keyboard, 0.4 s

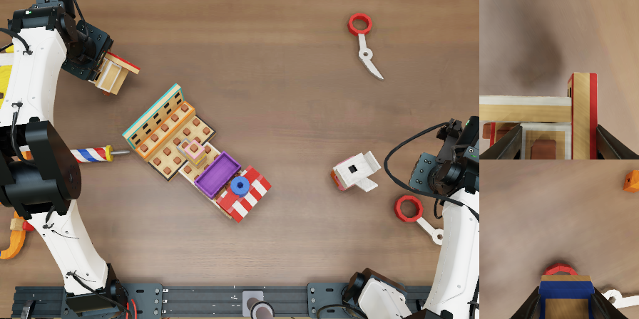R 384 759 197, 26 93 27, 90 -12 -43, 31. L -294 779 467, 8 94 33, 47 -33 82, 47. Camera 896, 1 96 29, 100 -1 0

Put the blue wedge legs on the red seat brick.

R> a40 r19 w6 i3 q9 l5 x15 L> d9 r17 s11 k1 q5 l8 x15
